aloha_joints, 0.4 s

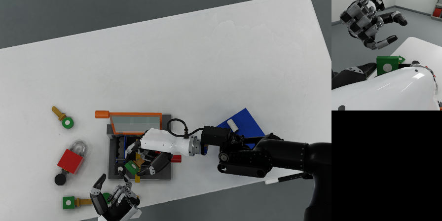R joints 58 -24 -2 85 -62 -7 11, 317 68 181, -44 82 -37, 86 51 10, 35, tips -18 113 202, -19 173 220, -32 110 174, -53 115 167, -72 125 156. L joints 3 39 -34 -105 -84 -14 25, 306 123 225, 99 -5 12, 0 -93 -36, 33, tips 30 111 190, 33 180 200, 39 126 148, 60 131 142, 81 134 135. Camera 170 16 1276, 25 -6 -97, -24 -97 0
[0.046, 0.679, -0.586, -1.831, -1.459, -0.252, 0.435, 0.39, 0.030, 0.111, 0.190, 0.033, 0.180, 0.200, 0.039, 0.126, 0.148, 0.060, 0.131, 0.142, 0.081, 0.134, 0.135, 1.015, -0.417, -0.033, 1.487, -1.085, -0.114, 0.195, 0.39, -0.018, 0.113, 0.202, -0.019, 0.173, 0.220, -0.032, 0.110, 0.174, -0.053, 0.115, 0.167, -0.072, 0.125, 0.156]

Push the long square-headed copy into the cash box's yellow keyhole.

[0.046, 0.679, -0.586, -1.831, -1.459, -0.252, 0.435, 0.36, 0.030, 0.112, 0.190, 0.033, 0.181, 0.200, 0.039, 0.126, 0.148, 0.060, 0.131, 0.142, 0.081, 0.134, 0.135, 0.794, -0.319, 0.108, 1.452, -0.747, -0.163, 0.238, 0.00, -0.018, 0.113, 0.202, -0.019, 0.173, 0.220, -0.032, 0.110, 0.174, -0.053, 0.115, 0.167, -0.072, 0.125, 0.156]
